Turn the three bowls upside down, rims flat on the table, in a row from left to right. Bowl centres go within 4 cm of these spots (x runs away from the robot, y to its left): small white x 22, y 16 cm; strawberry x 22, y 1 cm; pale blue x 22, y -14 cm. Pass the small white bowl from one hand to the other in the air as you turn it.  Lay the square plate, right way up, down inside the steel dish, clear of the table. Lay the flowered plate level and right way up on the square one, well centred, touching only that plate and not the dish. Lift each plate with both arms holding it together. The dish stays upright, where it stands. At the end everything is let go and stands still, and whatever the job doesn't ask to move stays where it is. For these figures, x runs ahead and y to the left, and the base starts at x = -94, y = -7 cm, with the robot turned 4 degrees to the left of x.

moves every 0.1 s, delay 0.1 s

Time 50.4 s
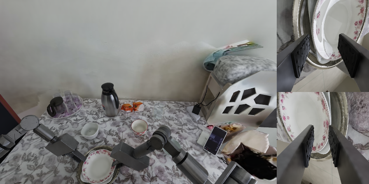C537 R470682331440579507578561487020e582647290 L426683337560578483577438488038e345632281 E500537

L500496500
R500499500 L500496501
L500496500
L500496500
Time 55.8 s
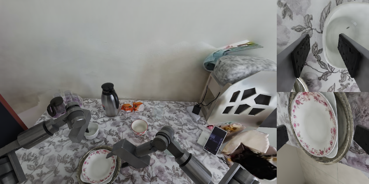C537 R470678335436575514573566483094e584648289 L418682376488597522514480597038e371626309 E500537

R500499504 L501504501
R500499504501501501500 L500504501
R500498504501502501500 L500504501
R500499504 L501504501
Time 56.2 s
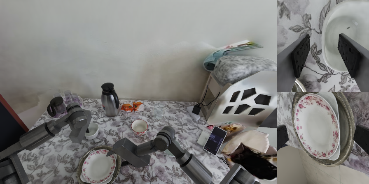C537 R470677337435574516572567482094e585648288 L417684376488597522514480597038e373628308 E500537

R500499504501502501500e505500502 L501504501
R500498504e505500502 L500504500e504506496
R500500503500501501500 L500503500e504506496
R499499503500501502500 L501503500500499500494
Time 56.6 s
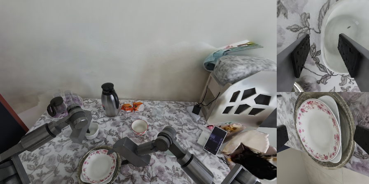C537 R470677338434573518570569480094e586649288 L418686377488597522514480597038e374629307 E500537

R500499504501501501500 L500503501501500500494
R500499504501502501500 L500504501500500500489
R500499504 L500504501500500500489
R500500503500501501500 L500503501500500500491
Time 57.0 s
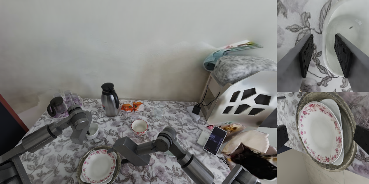C537 R470677340433571520569570480094e586649288 L418687377488597522514480597027e375630307 E500537

R500499504501502502500 L500504501500500500494
R500499504 L501504501
L500502500
hold
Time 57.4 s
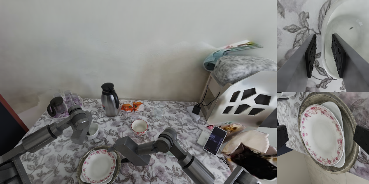C537 R470676341432570522567571479094e587649287 L418688377488597522513479597020e375630307 E500537

hold
hold
L500500500500500500480
L500500500500500500480
L500500500500500500495
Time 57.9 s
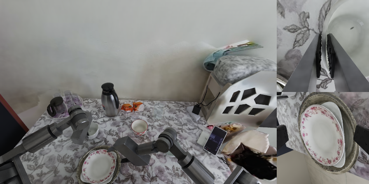C537 R470676341432570522567571479094e587649287 L418688377488597522513480597007e375631306 E500537

L500500500500500500495
L500500500500500500495
R500499506500503502500 L501495500500500497495
R499499511501505504500 L502490499500500495495
R499499513502505504500 L503489498501500489495
R500499513502505504500 L504490497502499484495
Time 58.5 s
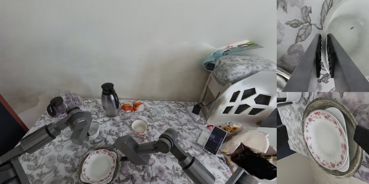C537 R469675344430567526563574477094e587650285 L420687376494598521512479597007e373631305 E500537

R500499513501505504500 L505491496502499483495
R500499513501505504500 L506493495501499482495
R499499514502506505500 L507494494501499482495
R499499514502506505500 L508493495501499482495
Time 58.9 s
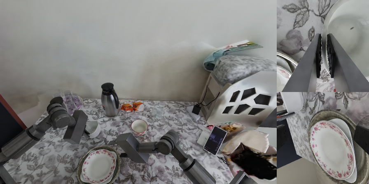C537 R469675350428562533556579475094e587651283 L422682375519595525505474596007e364634297 E500537

R499499513501505504500 L509495495501499482495
R499498513501505504500 L509495495502499482495
R499498513502506504500 L510496493502499482495
R499499513502506504500 L511497493501499481494
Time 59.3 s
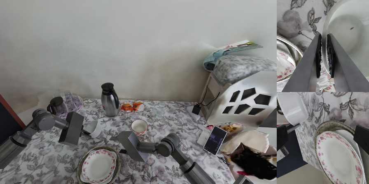C537 R469674356428556540549583472094e587653280 L426680373543586527497471596007e359638286 E500537

R499499513502505505500 L511497494501499481494
R499498513502505505500 L511497494501498482494
R499499513501505504500 L512497494501499482494
R498499513501505504500 L512498493501499482494
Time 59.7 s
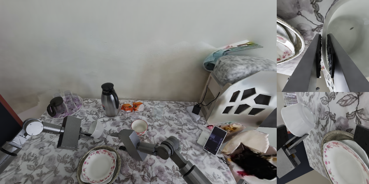C537 R468673363428549548540587471094e585654276 L432679370567568530487472595007e357643274 E500537

R498498513502506504500 L512497494501499482494
R498499513502506504500 L512497494501499483494
R498499513501505505500 L512497494501499483494
R498498513501505505500 L512498494501499483494
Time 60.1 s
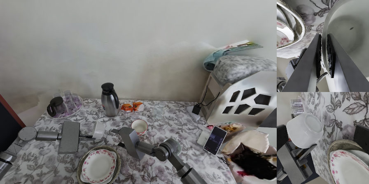C537 R467673368429544555533590470094e583654274 L435678368580552532480474594007e359647267 E500537

R498498513502505504500 L512498495501499483494
R497499512502505504500 L512497495501499484494
R498500507501503503500 L508497497500499490494
R498499506501503502500 L507498497500499491494
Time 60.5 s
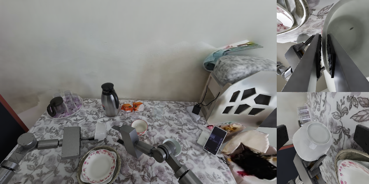C537 R466672373430538560525592470094e580654273 L440678365589532533473478594007e364651261 E500537

R498498509501504503500 L508498497501499490494
R498499508501503503500e497499502 L508498497500500490494
R498500507501503502500e498499503 L507498497501500491494
R497499507501503502500 L507498498501499491494
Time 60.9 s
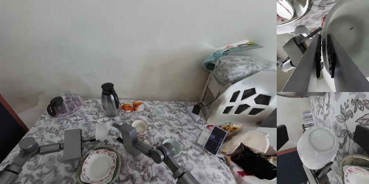C537 R466672376432535565519593470094e578654272 L443677364592520534469481593007e369653260 E500537

R497499506501503502500 L507498497500499491494
R497500505500502502500 L506498497500500492494
R496500503500501502500 L504499499501500495494
R496500502501501501500 L503499500501500497494
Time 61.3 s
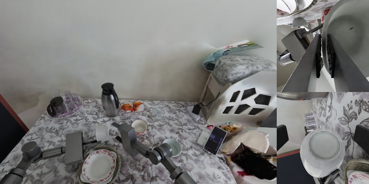C537 R465672378433532567516594470094e576654271 L446677363593509535467484593007e374655259 E500537

R496500501501502501500 L502499499500500497494
R495500501 L502499499
R495500501e498499503 L502499500500500498494
R497500501500501501500 L502499500500500497494
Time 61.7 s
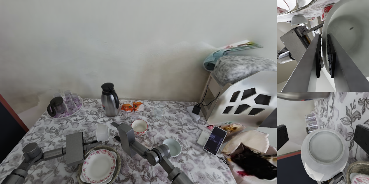C537 R463671379434531569514595471094e573653271 L446677363593506535466485593007e375655259 E500537

R497500501
R496500499
R496500499
R496500499
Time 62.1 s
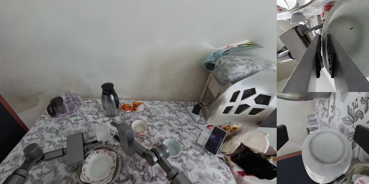C537 R461671380434530569513595471094e572653271 L447677363594504535466486593007e376655259 E500537

R496501499e501499505
R496501500e502499506
R496500500
R498500500
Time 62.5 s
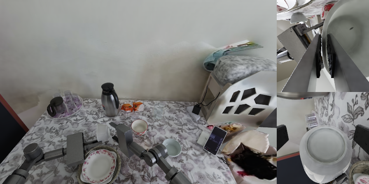C537 R460672379435530569512595470094e572653272 L447677363594504535466486593007e376655259 E500537

hold
hold
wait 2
R498501499
R497502498
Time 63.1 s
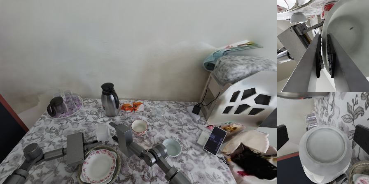C537 R460672379435530569513595470094e572652272 L447677363594504535466486593007e376655259 E500537

R496502498
R496502498
R496502498
R496502499
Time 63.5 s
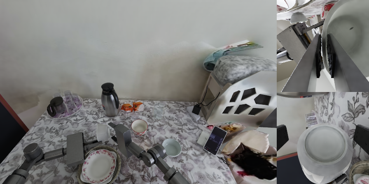C537 R458672379435530569513595471094e570652272 L447677363594504535466486593007e376655259 E500537

R497501499e502499505
R497501499e502499505
R497501500
R496500499
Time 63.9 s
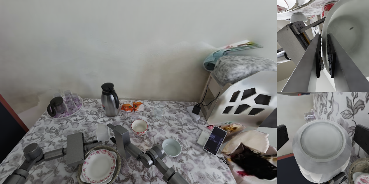C537 R457673378434530569512595470094e570652272 L447677363594504535466486593007e376655259 E500537

R497500499
R497500499
R497501499
R495500499
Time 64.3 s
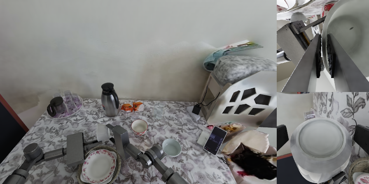C537 R455674377434530569513595471094e569652272 L447677363594504535466486593007e376655259 E500537

R496501499
R498500500500500499484
R500500500500500499484e503500504
R500500500500500500485e504500504
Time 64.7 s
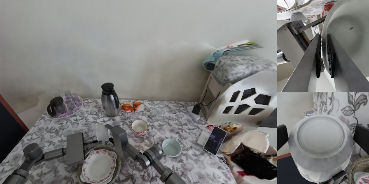C537 R454674377435531569513595470094e568651272 L447676363593504535465486593007e376655259 E500537

R501500501500500500486
R500500500500500500486
hold
hold
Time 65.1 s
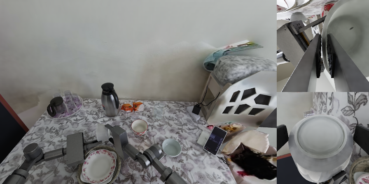C537 R454674377435531569513595470094e569651273 L447676363593504535465486593007e376655259 E500537

hold
hold
L500500499500500500514
L500500500500500500514
L500500500500500500506
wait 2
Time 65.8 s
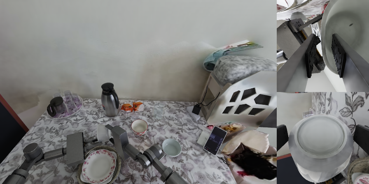C537 R455675377435531569514594470094e569651273 L447676363593503535466485593020e376655259 E500537

hold
L494501498
L488502496
L486502495
L487502496
L488502496
